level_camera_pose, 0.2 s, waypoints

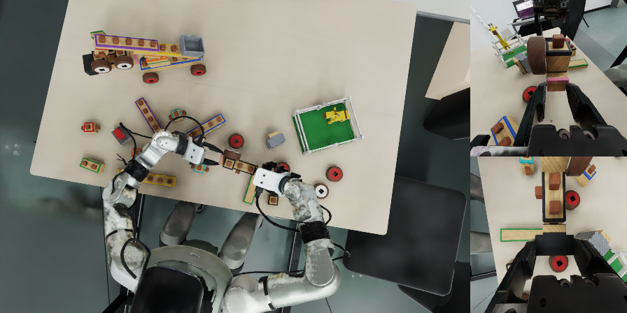R 93 846 9, -45 84 31, 32 -17 93, 52. L -46 842 55, 90 36 -26, -33 17 -93, 31. Camera 935, 0 100 7, 100 0 0
R523712252455584531532483593052 L489711264590536474467517407031

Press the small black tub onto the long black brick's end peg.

R518709254449580532527480594011 L490709262590534473465518408000
